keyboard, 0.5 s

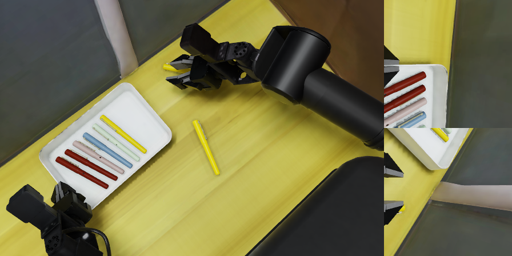R -38 791 309, -74 65 15, 23 4 97, 32. L -283 805 42, -39 73 57, 75 -11 65, 2. Camera 857, 0 98 22, 100 0 0

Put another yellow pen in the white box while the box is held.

R> d50 f17 w7 i1 q2 l5 x1 L> x2
